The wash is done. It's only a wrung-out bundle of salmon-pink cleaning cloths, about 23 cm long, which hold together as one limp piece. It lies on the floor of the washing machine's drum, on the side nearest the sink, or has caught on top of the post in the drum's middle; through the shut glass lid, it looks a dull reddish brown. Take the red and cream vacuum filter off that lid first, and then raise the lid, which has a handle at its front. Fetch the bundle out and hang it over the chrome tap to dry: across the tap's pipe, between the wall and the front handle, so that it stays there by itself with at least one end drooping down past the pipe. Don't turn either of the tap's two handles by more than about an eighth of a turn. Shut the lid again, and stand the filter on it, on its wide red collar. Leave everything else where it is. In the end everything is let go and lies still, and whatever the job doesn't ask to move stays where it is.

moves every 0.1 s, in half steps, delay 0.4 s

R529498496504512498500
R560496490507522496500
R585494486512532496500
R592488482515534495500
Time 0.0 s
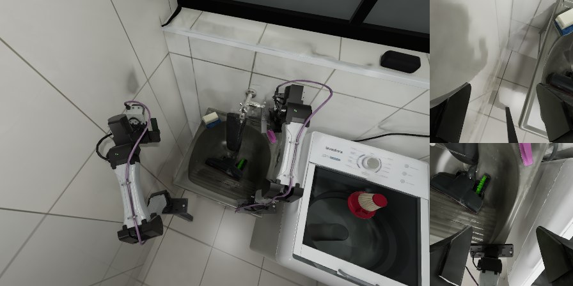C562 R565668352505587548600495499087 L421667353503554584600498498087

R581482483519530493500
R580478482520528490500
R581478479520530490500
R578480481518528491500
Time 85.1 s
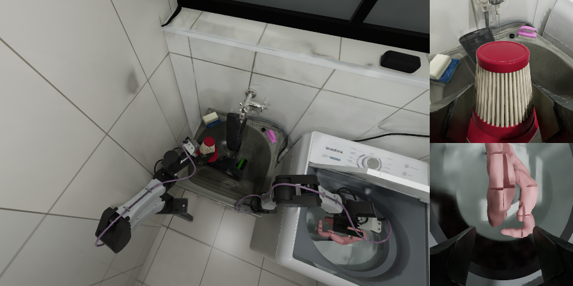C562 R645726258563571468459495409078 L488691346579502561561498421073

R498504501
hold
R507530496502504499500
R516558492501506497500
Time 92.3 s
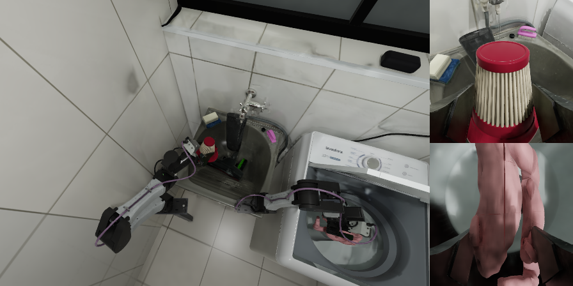C562 R649748255560571464453495412074 L488691346579502561561498421073

R508494498
R507494496
R507494496
R506496495
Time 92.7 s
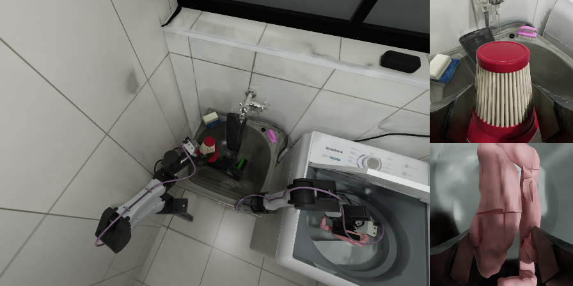C562 R652741254565567463453497412074 L488691346579502561561498421073

R504496495
R503498496
hold
hold
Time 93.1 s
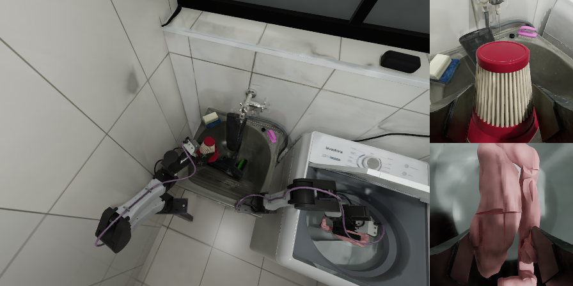C562 R653741254565566463454496411074 L488691346579502561561498421073

hold
hold
hold
hold
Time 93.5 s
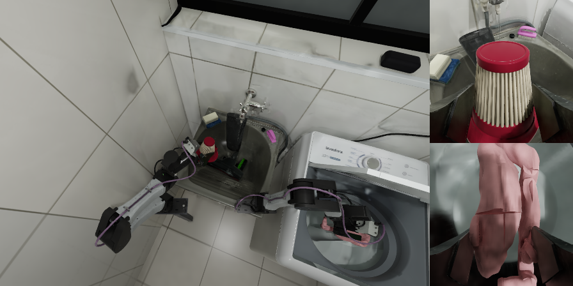C562 R653740254566565462454496411074 L488691346579502561561498421073

hold
R513512495
R526520489
R537530485
R537546485
R529550487
R524548490
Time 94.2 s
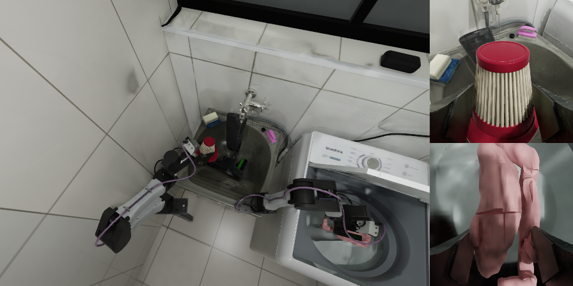C562 R654740253567564462453496412074 L488691346579502561561498421073

R520540499
R516542505
R504542507504498507500
R500544513504498507500
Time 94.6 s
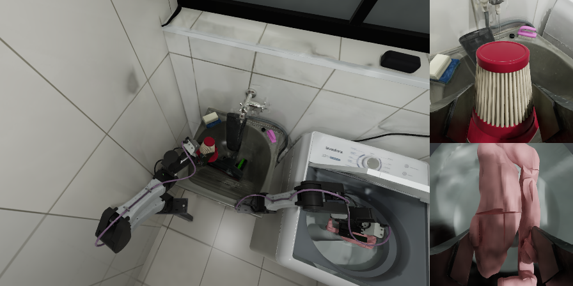C562 R661743252567563461453496412074 L488691346579502561561498421073

R497544517505498509500
R499546521505498509500
R498546526505498509500
R498548530505498511500
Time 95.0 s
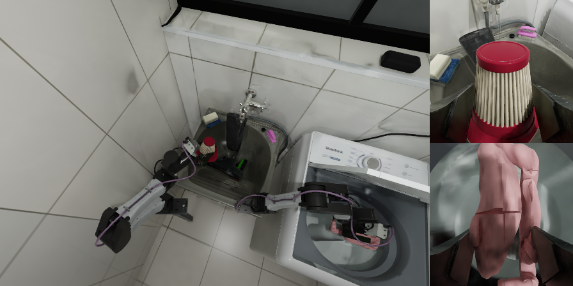C562 R665743251568562461453496412074 L488691346579502561561498421073

R496550531507498510500
R494550528507498510500
R489550523508500512500
R486548521508500512500
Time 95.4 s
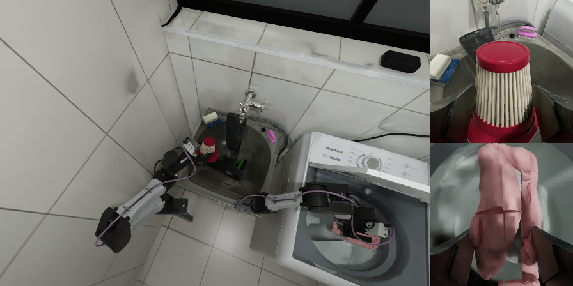C562 R667744251569561460453495412074 L488691346579502561561498421073

R485548519508500512500
R482546518510500511500
R482546518510500511500
R481544516508500512500
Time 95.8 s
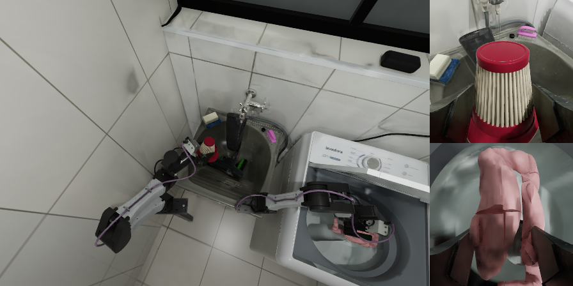C562 R669744253569560460453494412074 L488691346579502561561498421073

R480542513508500512500
R476538510506500512500
R476534506506500512500
R475528504504500512500
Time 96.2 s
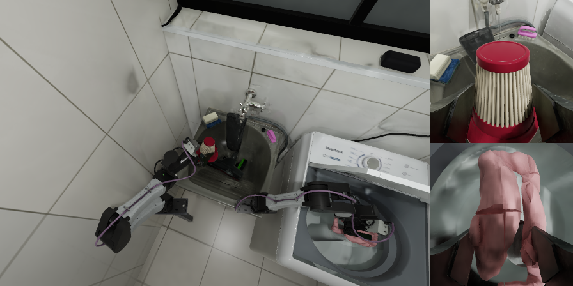C562 R669745253569560460453495412074 L488691346579502561561498421073

R477526503504500512500
R477524503504498512500
R479520502503498510500
R479520504503498510500
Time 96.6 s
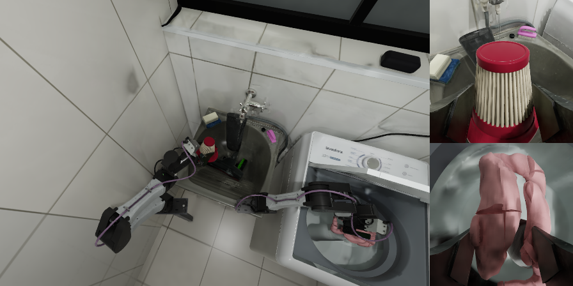C562 R670747254569560460453497412074 L488691346579502561561498421073

R480520506503498510500
R482518505502498508500
R481518503500498509500
R483516502500500509500
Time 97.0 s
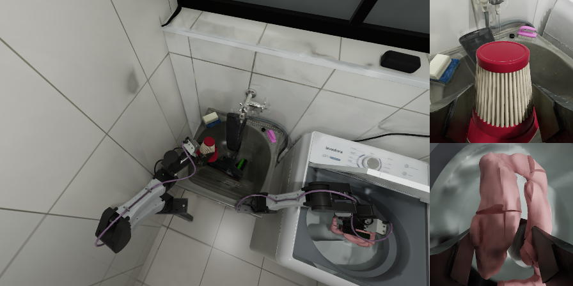C562 R669747255569561461453497412074 L488691346579502561561498421073

R485514501499500507500
R487514500499500507500
R486514498499500507500
R486512498501500506500
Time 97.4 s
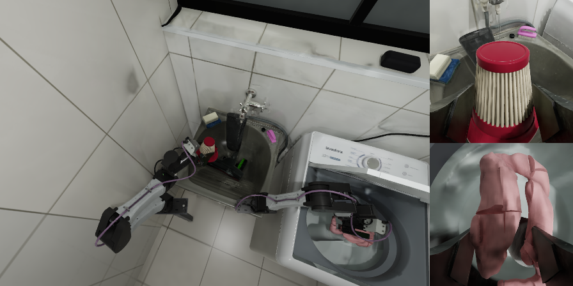C562 R669748255569562462453497412074 L488691346579502561561498421073

R486506498501500506500
R487500500501500506500
R487494502501500506500
R487486502
R487474502
R487462500
R487442500
R491424500
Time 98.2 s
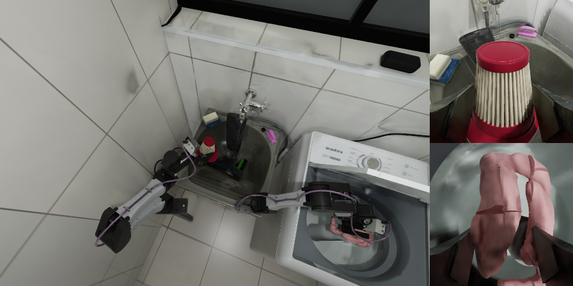C562 R668748255568562462453497412074 L488691346579502561561498421073

R497408499499500494500
R510392497497500486500
R526394494496500479500
R542394490494500471500
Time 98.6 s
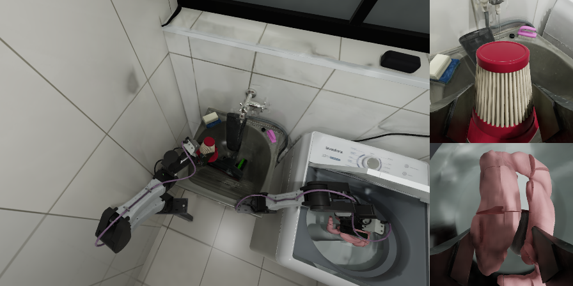C562 R664748255564567462454494412074 L488691346579502561561498421073

R554396488492500466500
R560396485491500464500
R562396484491500464500
R562394484490500463500
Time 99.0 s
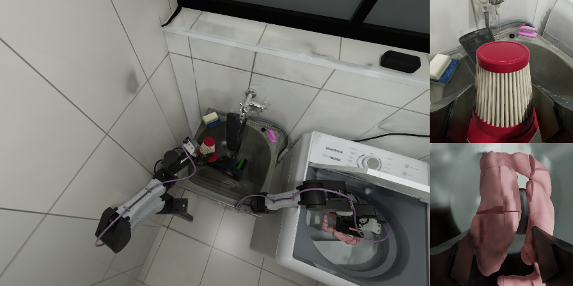C562 R657748257555575465455492411074 L488691346579502561561498421073

R562400484491500464500
R558412486492500466500
R552432487493500472500
R541454488494500479500
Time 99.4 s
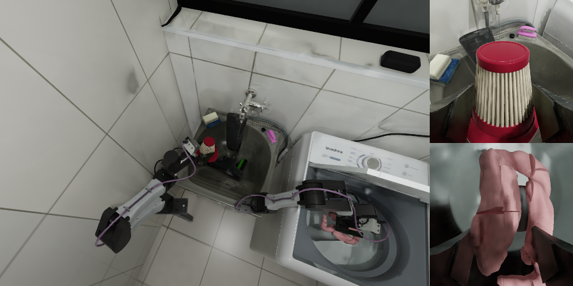C562 R657746257555576465455492411074 L488691346579502561561498421073

R527472491493500486500
R516484492494500492500
R507490492495500496500
R504494494
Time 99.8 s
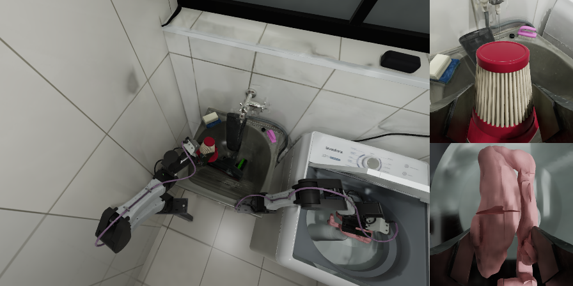C562 R662738257563569464454496411074 L488691346579502561561498421073

R503498496
hold
hold
hold
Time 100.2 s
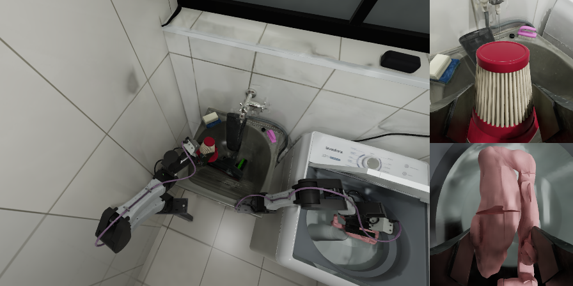C562 R664735256566566463454496411074 L488691346579502561561498421073

hold
hold
R479480497
R458458497500498500500
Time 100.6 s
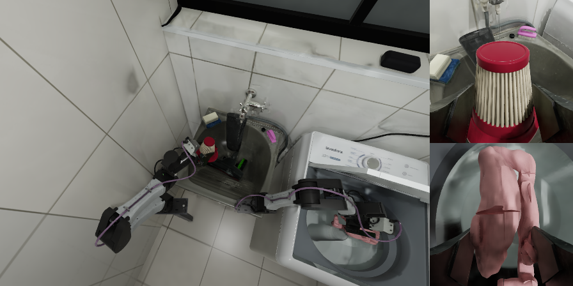C562 R665735256566565463454496411074 L488691346579502561561498421073

R428428496501494502500
R396422499502490508500
R377436505504486516500
R369454511505484522500
R367466525507480528500
R366472537509478531500
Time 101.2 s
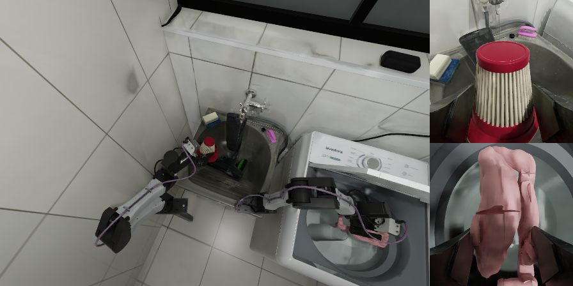C562 R662721253571558461453498412074 L488691346579502561561498421073

R365474553510474533500
R370470562511472535500
R369466569510470533500
R368460572510470529500
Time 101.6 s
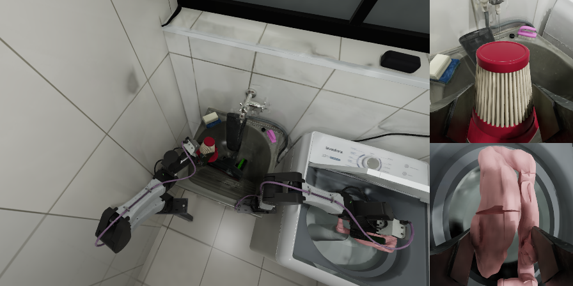C562 R647700251575554461456497410074 L488691346579502561561498421073

R374478571510470529500
R386498567511472530500
R399512565511474530500
R423526555510478529500
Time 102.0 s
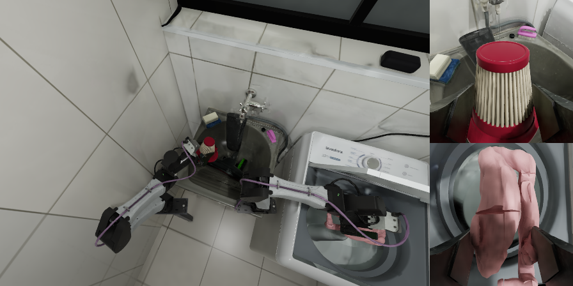C562 R630687256575558468464495407074 L488691346579502561561498421073

R421524556509476527500
R416518556510476524500
R409512560509474522500
R423512552508476521500
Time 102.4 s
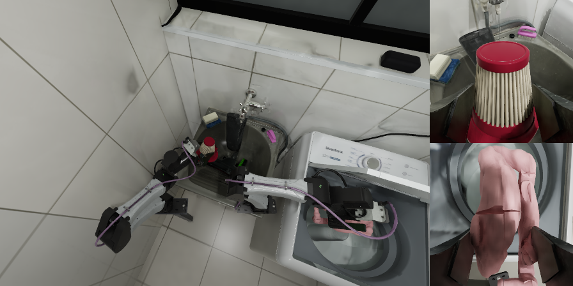C562 R615679263575561475472494404074 L488691346579502561561498421073

R423520555509474522500
R419528557509470527500
R408528562507466528500
R425528552508472525500
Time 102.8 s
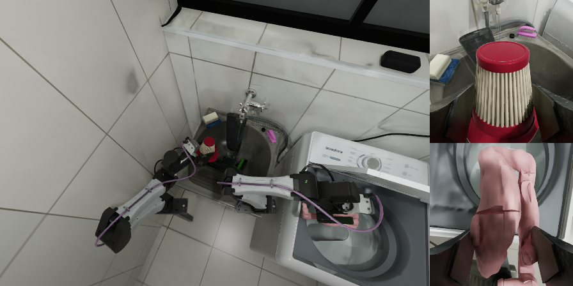C562 R604677268575564481480494402074 L488691346579502561561498421073

R424528554506464526500
R422532558506458529500
R433530554505460527500
R439526556505456522500
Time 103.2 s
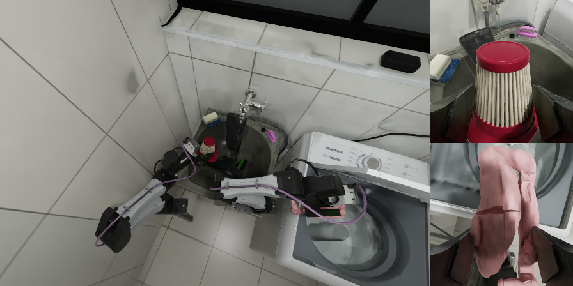C562 R594675274575565489491494401074 L488691346579502561561498421073

R444524553502454521500
R449520562503446519500
R456514563505446518500
R461508560504448516500
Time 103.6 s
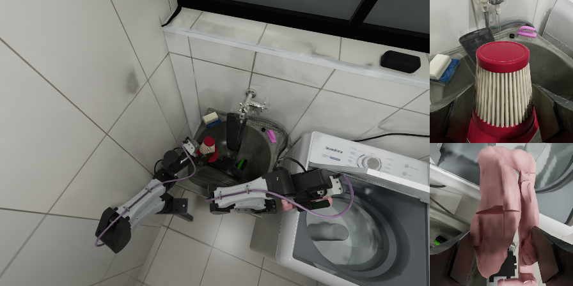C562 R586675281573568502509494401074 L488691346579502561561498421073

R465504563505448515500
R468498570505444513500
R472496573505444515500
R475492578505444515500
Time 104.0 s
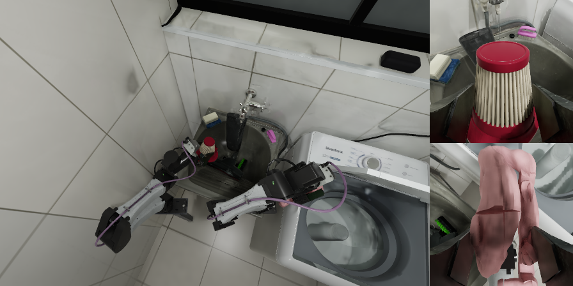C562 R581675289569569521534494406074 L488691346579502561561498421073

R479488582506444512500
R478482590510440511500
R481474595514440506500
R481466599516440505500
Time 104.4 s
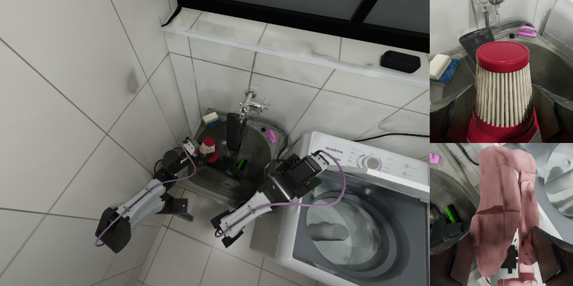C562 R578672298562567541558496418074 L488691346579502561561498421073

R479462605518438504500
R478458606520438503500
R476456607520438503500
R473456606519438502500
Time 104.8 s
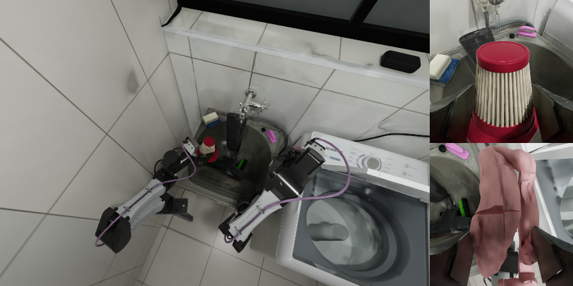C562 R577667309549565557576499435074 L488691346579502561561498421073

R469454606519436502500
R468454604519436502500
R467454602519434502500
R464456601517434503500
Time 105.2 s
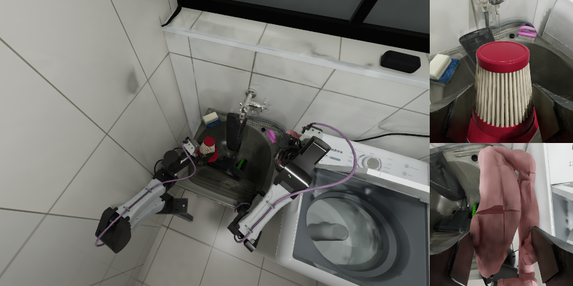C562 R576660323534559573590502457074 L488691346579502561561498421073

R461458600517432503500
R460462597515430503500
R460468597515430503500
R460474594513430504500
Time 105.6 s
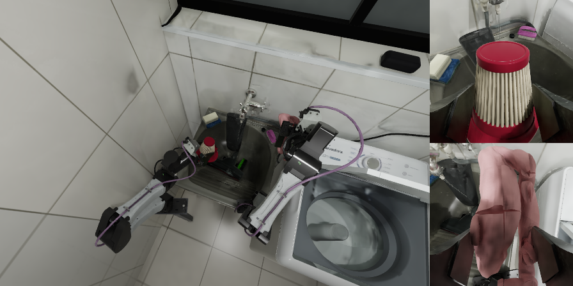C562 R574652337515552584598501482074 L488691346579502561561498421073

R457476592514430506500
R460484592515430508500
R459496591513430512500
R451508588510430515500
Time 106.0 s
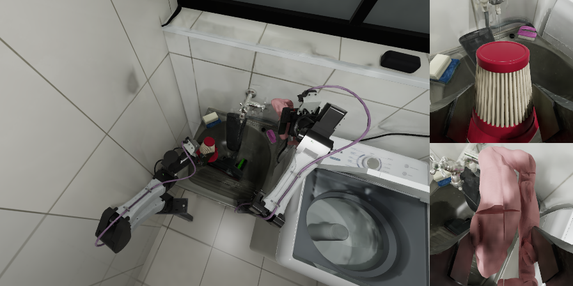C562 R573645352492547588600499509074 L488691346579502561561498421073

R441516586507428519500
R441522557501444520500
R435524544497450521500
R431524533494456523500
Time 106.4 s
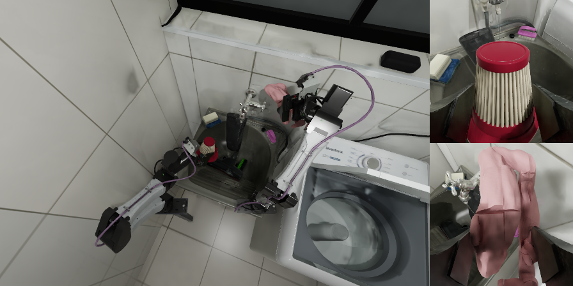C562 R572640368470540587593493535074 L488691346579502561561498421073

R429522536496456522500
R434530534492460524500
R445536528488466524500
R450532521487470522500
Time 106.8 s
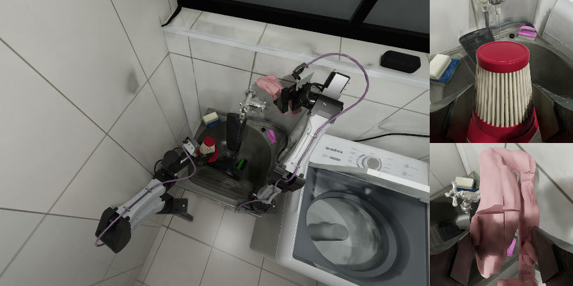C562 R568639379452535580583490554074 L488691346579502561561498421073

R455528516487474522500
R454528512487474522500
R456532511485476523500
R457532513485476523500
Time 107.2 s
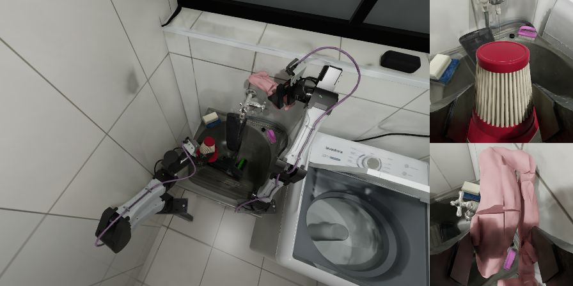C562 R563640386442532574576489564074 L488691346579502561561498421073

R457534513482476522500
R460532509484478522500
R463534503482480522500
R467534497480482523500
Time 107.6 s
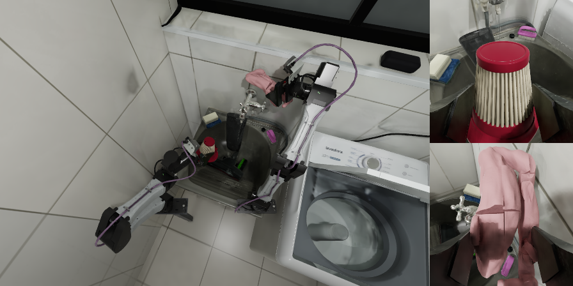C562 R560639388438531572572488568074 L488691346579502561561498421073

R469534496480484523500
R470534498481484521500
R470534499481484521500
R475532499483486520500
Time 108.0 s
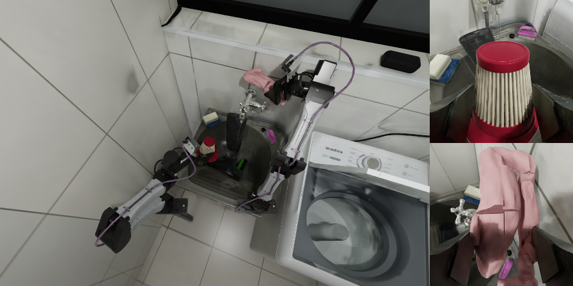C562 R559639390435531570570487570074 L488691346579502561561498421073

R481522498488490515500
R487504493496494509500
R489498492498496505500
R495500496
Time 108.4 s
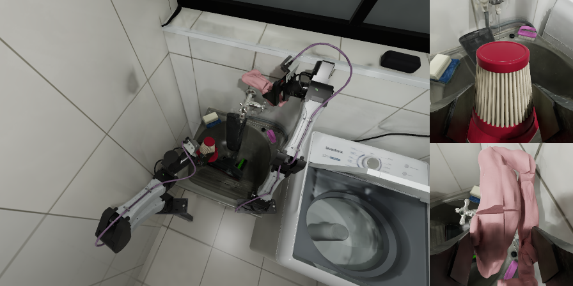C562 R557642390432531566568493573074 L488691346579502561561498421073

R498500496
hold
hold
hold
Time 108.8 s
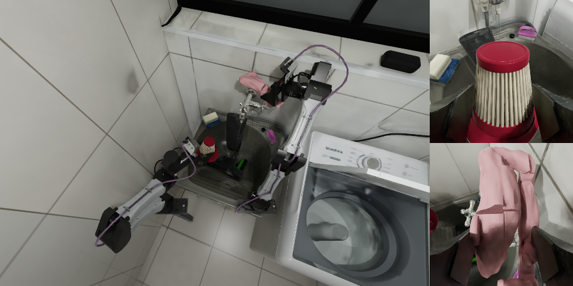C562 R555644390428529563566499576074 L488691346579502561561498421073

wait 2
R493514513498498496500
R485532523496494493500
R479546533495492489500
R482562543491492487500
R490564543488496486500
R497556538490498485500
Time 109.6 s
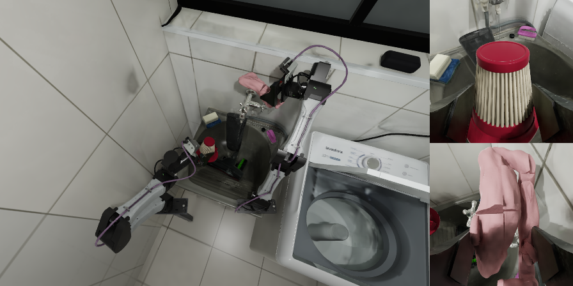C562 R554644390427529562564500577074 L488691346579502561561498421073

R498542528495500485500
R499532521497500486500
R500526518497500486500
R503528519495502487500
